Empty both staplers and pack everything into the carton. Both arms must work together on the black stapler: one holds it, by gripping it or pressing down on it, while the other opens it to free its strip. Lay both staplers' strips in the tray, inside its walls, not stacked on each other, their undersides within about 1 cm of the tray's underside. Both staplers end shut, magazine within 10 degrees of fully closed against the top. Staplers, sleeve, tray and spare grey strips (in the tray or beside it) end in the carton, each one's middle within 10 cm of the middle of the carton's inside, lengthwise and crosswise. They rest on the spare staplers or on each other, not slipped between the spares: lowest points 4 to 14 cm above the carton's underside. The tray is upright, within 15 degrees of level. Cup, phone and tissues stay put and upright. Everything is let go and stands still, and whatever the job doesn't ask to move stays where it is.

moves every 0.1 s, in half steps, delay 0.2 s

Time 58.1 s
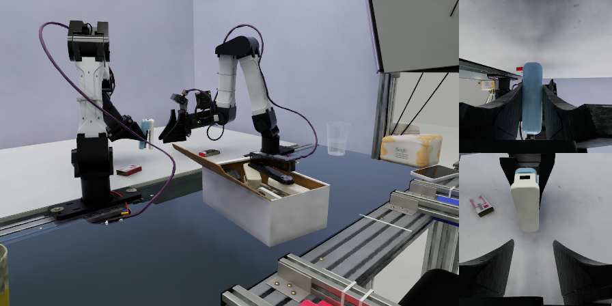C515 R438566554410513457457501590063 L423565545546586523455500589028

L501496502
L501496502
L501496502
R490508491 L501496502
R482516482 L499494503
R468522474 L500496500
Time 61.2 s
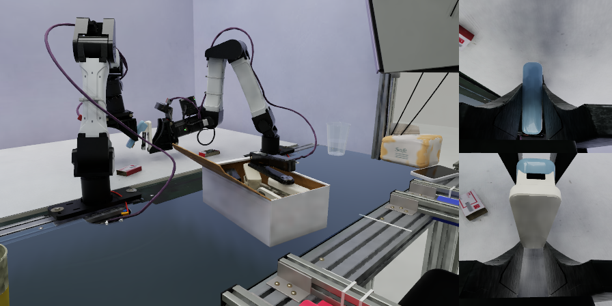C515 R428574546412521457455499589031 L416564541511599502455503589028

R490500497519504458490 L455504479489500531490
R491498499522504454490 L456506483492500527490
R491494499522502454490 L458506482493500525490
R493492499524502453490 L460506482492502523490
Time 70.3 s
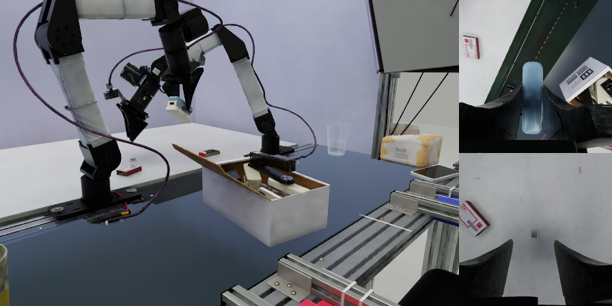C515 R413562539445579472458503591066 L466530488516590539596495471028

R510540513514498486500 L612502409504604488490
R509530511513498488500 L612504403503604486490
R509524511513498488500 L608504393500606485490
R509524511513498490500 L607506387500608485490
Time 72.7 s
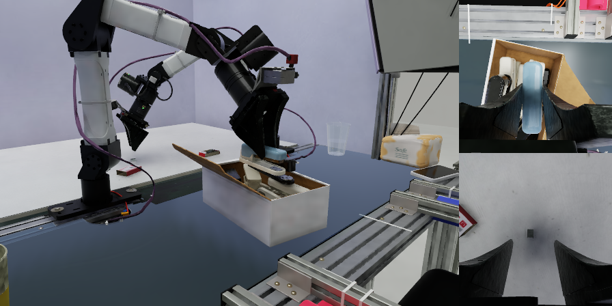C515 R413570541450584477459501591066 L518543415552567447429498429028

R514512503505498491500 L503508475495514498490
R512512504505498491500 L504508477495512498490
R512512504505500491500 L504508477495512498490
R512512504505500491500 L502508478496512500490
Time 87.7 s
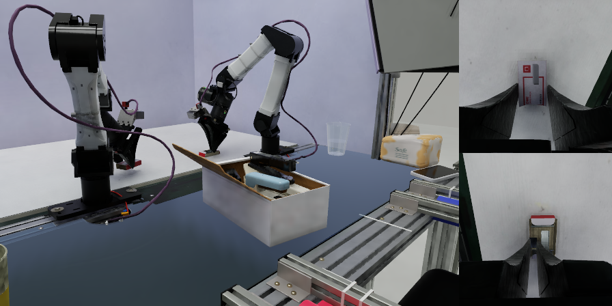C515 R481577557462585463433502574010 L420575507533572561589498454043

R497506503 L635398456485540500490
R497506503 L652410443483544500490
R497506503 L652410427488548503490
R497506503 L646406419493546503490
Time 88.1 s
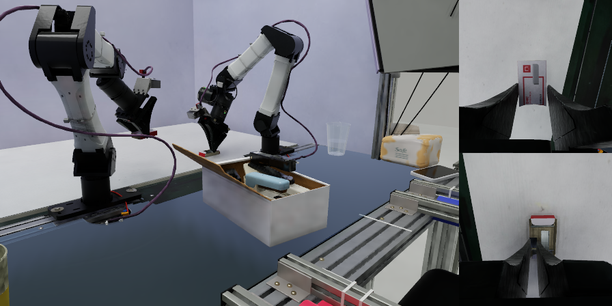C515 R481577557462585463433502574010 L433552509542569558580501440043

R497504503 L633414407495550504490
R497504503 L625418399497552503490
R497506503 L616432392497558503490
R497504503 L612444387497564503490
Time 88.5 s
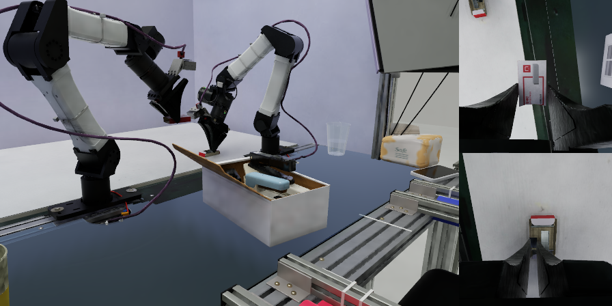C515 R481577557462585463433502574010 L462538496560572536552499414043

R497504503 L606460379498570505490
R497506503 L605466375500576504490
R497506503 L598470365501582502490
R497504503 L595472358502588499490
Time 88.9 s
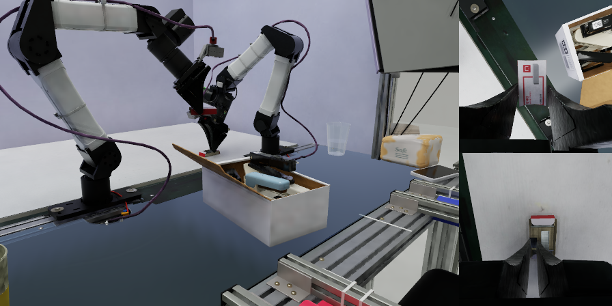C515 R481577557462585463433502574010 L481530477568573509516498401043

R497506503 L584474340502594495490
R497504503 L574474327501596493490
R497504503 L558478323499594492490
R497506503 L547482323498590490490
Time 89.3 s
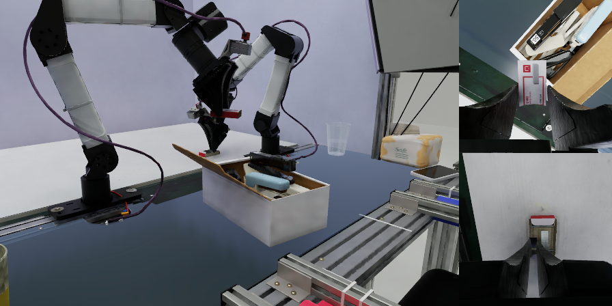C515 R481577557462585463433502574010 L496529454562575478471497404043

R497506503 L542504360496572491490
R497504503 L542522390496556491490
R497506503 L545538441495534489490
R497506503 L551544471497520486490
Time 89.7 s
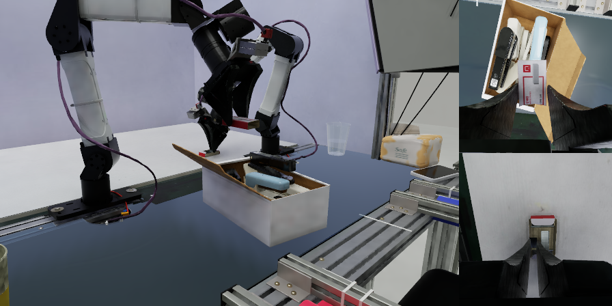C515 R481577557462585463433502574010 L503531429547575453433495426043

R498506505 L541540485497512488490
R497506503 L535532490497508488490
R497506503 L526512489497506488490
R497504503 L520498490497506488490
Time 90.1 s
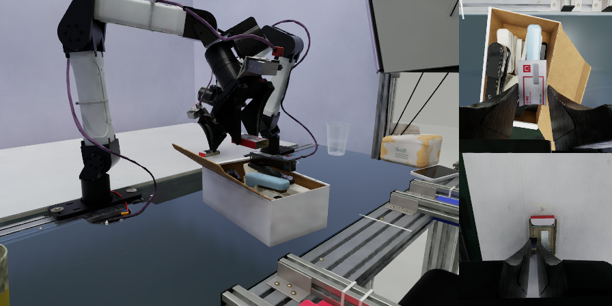C515 R481577557462585463433502574010 L508540425543575449427495432043

R498504505 L515492490496506491490
R497506503 L511492489497506493490
R497506503 L509492490498506494490
R497506503 L507494491496506495490
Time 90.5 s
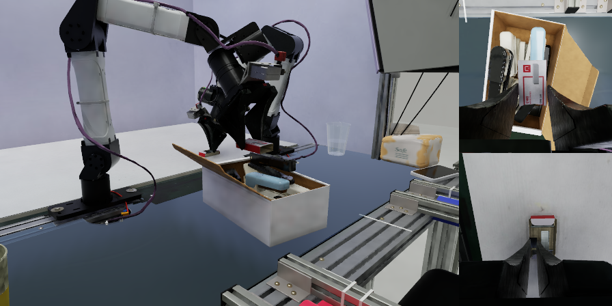C515 R481577557462585463433502574010 L510541425544574449427497432043

R497504503 L507494491496506495490
R498504505 L507492491496506495490
R497506503 L506492489496506495490
R497506503 L506494489498506494490
R498504505 L507494491498504494490
R497504503 L507494491498504494490
R498504505 L507494491498504494490
R498504505 L505494491496504495490
R497504503 L505494491497504497490
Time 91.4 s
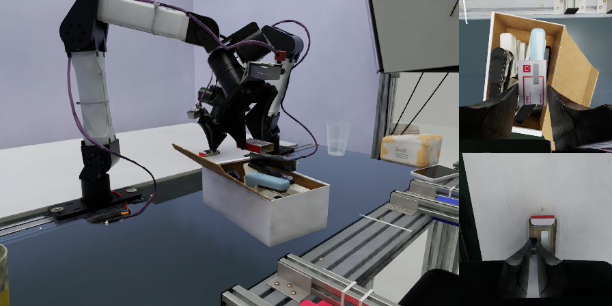C515 R481577557462585463433502574010 L510541425545573449426497432043

R497504503 L505494491497504497490
R498504505 L505494491497504497490
R498506505 L505494491497504497490
R497504503 L505494491497504497490
R497504503 L505494491497504497490
R498504505 L505494491498504496490
R498504505 L506494493
R497504503 L505492496
R497504503 L505492496
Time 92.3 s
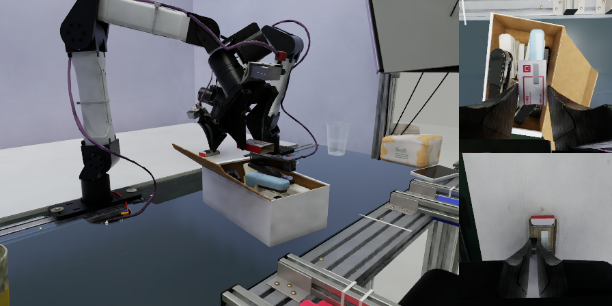C515 R481577557462585463433502574010 L510541425544573448426497433043

R498504505 L505492496
R498502505 L505492496
R497498503 L505492496
R497498503 L505494496
R498500505 L505494496
R498500505 L513508479
R498500505 L521522466
R497500503 L519522468
R497500503 L517532474
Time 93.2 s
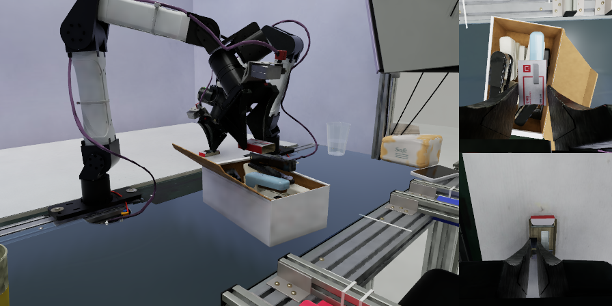C515 R481577557462585463433502574010 L511541424545572447425498434043

R498500505 L516536485502492504490
R498500505 L516538485502492504490
R497500503 L513540490502490504490
R497500503 L511538495503490503490
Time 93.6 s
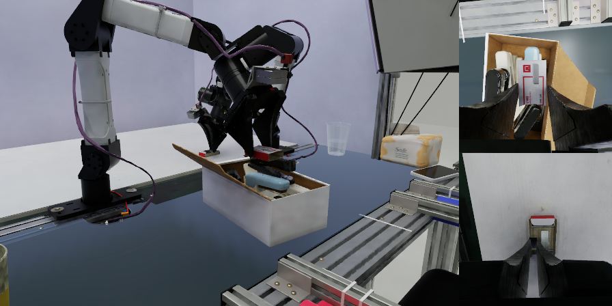C515 R481577557462585463433502574010 L514544417544570444422499437043

R498500505 L509534501503490503490
R498500505 L508528503503490503490
R498500505 L507530506504490505490
R497500503 L504532509504490505490
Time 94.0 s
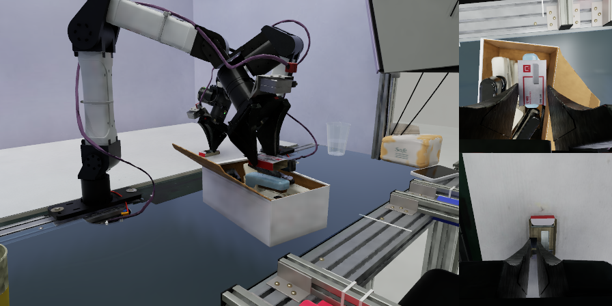C515 R481577557462585463433502574010 L516547415544570444422498437043

R497500503 L504536509504490505490
R497500503 L499532509504492505490
R498500505 L499526509506492504490
R497500503 L497518510506492504490
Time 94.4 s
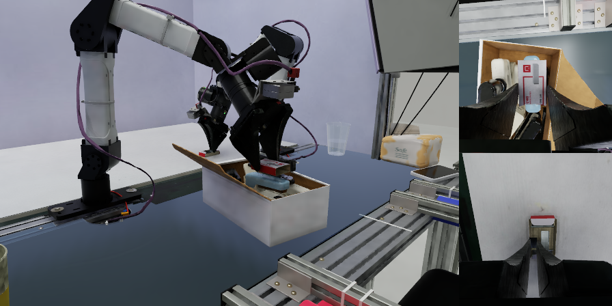C515 R481577557462585463433502574010 L517550414544570444422498437043

R497498503 L497516510506492504490
R498500505 L496518510504492505490
R497500503 L496516512504492505490
R498500505 L496516510504492505490
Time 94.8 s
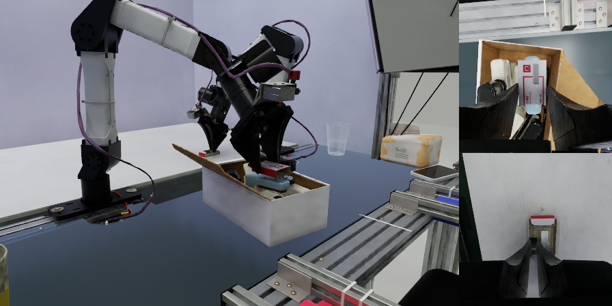C515 R481577557462585463433502574010 L517550414544570444422498437043

R497500503 L496518510505492507490
R498500505 L496518510505492507490
R498500505 L496518510504492505490
R497500503 L496516510504492505490
R497500503 L496516510504492505490
R497500503 L496516510504492505490
R498498505 L496514510504492505490
R498500505 L494516511504492505490
R497500503 L494516511504492505490
R497498503 L494516511504492505490
R498498505 L496514510504492505490
R498498505 L496514510504492505490
R498498505 L496512510504492505490
R498498505 L497510510504492505490
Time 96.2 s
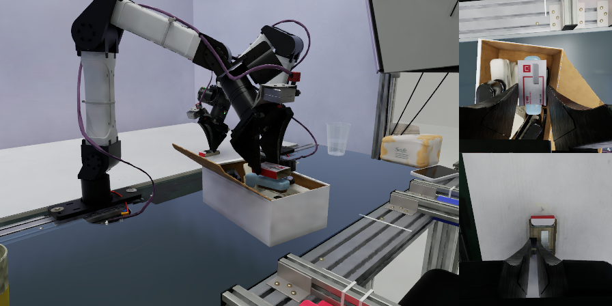C515 R481577557462585463433502574010 L517551414544570444423498437043

R498498505 L497510508504492505490
R498498505 L497510508503494503490
R498498505 L497510508503494503490
R498498505 L496510506503494503490
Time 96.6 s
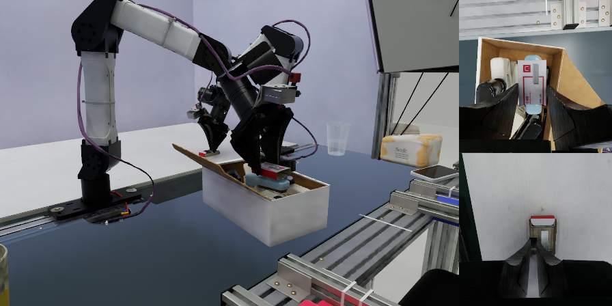C515 R481577557462585463433502574010 L517551415545570445423498436043

R498498505 L496510506503494503490
R498498505 L496508506503494503490
R498498505 L496508506503494503490
R498498505 L496508506503496503490
R498494505 L496512506503496503490
R497488503 L496516506502496504490
R498488505 L496514506502496504490
R496490506 L496514506503496503490
R496490506 L498512505503496503514
R494490507 L498510505503496503514
R496490506 L496512506503496503512
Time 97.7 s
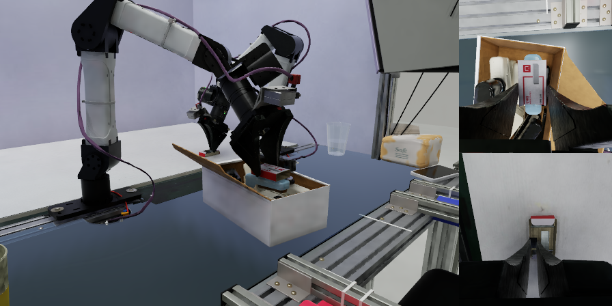C515 R481577557462585463433502574010 L517552415545571445424498436043

R496490506 L496512506503496503500
R496490506 L496512506503496503500
R496490506 L496510506502496504500
R496490506 L496492506502496504500
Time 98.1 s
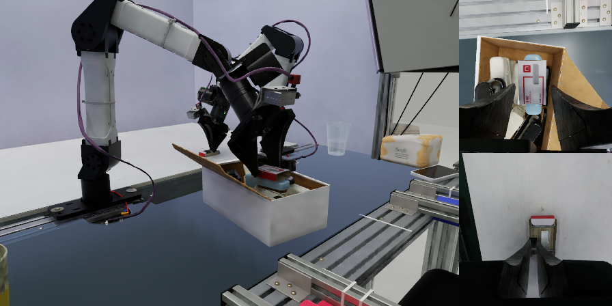C515 R481577557462585463433502574010 L517552415545571445424498436055

R494490507 L498474505502496504500
R494490507 L498444505
R494490507 L500414506
R493490505 L500392506503494501515
R493490505 L493388509502494504515
R493490505 L474410564504472509511
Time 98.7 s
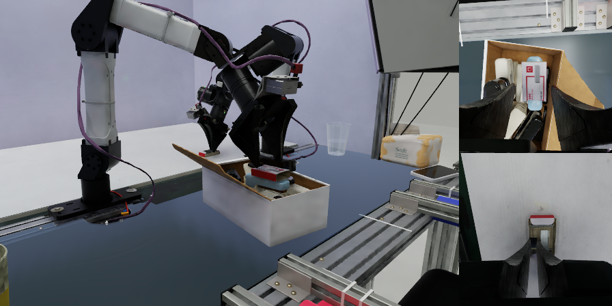C515 R481577558462585464433501574010 L519545415545570445424499435057

R493490503 L460432620503452514500
R493490503 L438462676505426517500
R493490503 L426466710506410515500
R493490503 L406474703505406513500
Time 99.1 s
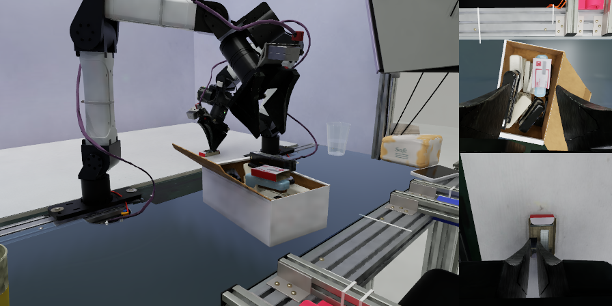C515 R481577558462586464433501574010 L518533423550571451431498428070

R493490503 L389490688502404514500
R494492502 L376502672500404515500
R496494502 L368508659500402515500
L361508647499404513500
